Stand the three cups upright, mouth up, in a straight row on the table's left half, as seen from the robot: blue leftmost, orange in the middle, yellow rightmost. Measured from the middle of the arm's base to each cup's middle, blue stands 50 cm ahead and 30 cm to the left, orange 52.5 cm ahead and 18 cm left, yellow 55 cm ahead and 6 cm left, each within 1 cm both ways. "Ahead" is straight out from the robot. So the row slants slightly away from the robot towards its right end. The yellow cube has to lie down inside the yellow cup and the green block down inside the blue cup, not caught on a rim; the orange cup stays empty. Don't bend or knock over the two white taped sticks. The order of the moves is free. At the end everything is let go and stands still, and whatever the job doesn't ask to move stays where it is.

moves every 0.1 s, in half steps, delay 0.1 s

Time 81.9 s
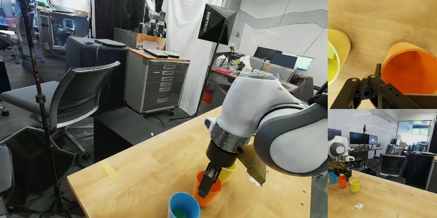C526 R550598330499600500445499417077e614446289

hold
hold
hold
R500500500499500498514
R500500500499500498511
R500500500499500498511
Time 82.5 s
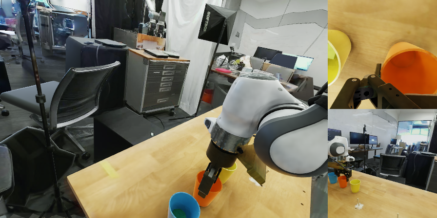C526 R550598331499600500444500417079e614446289

R500498500499500498507
R503490497
R509482495
R509462495
R509442495
R510404492
R511372490
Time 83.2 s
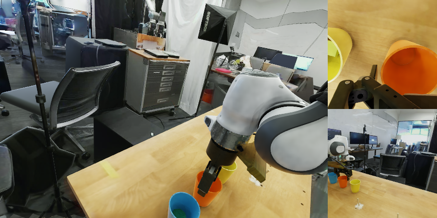C526 R549595331499600501444500417088e615444288

R513334484
R513308478
R514306474
R516316469
R512354470
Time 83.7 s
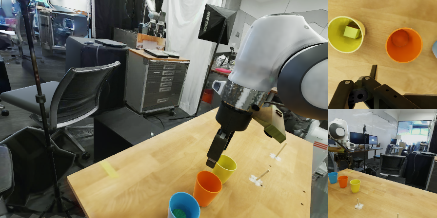C526 R548568333500600502445502417088e625432279

R508390474494500502500
R506436476494500500500
R507470478492500501500
R507488478492500501500
R505494479492500501500
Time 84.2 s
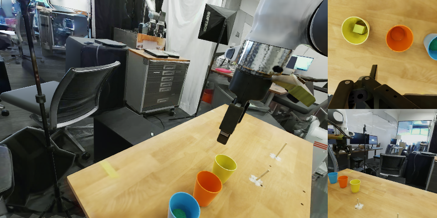C526 R548551332500600503444503417088e633425273

R506494481494498500500
R506494481494498500500
R505494483494498500500
R505492490
R505492496
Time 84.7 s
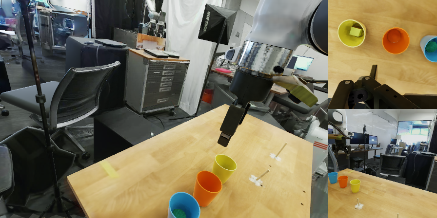C526 R548551330500600500444500417088e633425273

R506494500
R504498501
hold
hold
hold
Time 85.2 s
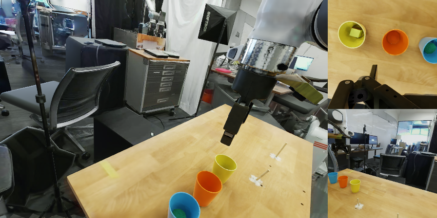C526 R549550330500600499445500417088e634425272

hold
hold
hold
hold
hold
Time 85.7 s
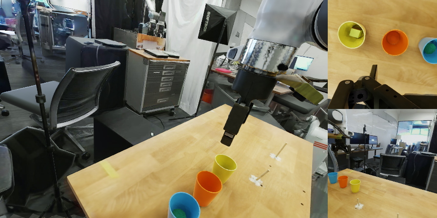C526 R549550330500600499445500417088e634425272

hold
hold
hold
hold
hold
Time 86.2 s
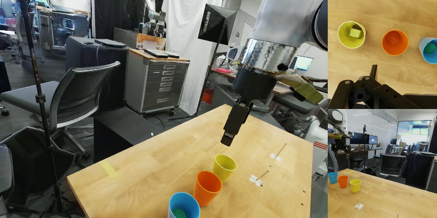C526 R549550330500600499445500417088e634425272

hold
hold
hold
hold
hold
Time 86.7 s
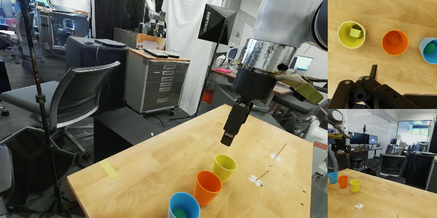C526 R549550330500600499445500417088e634425272

done
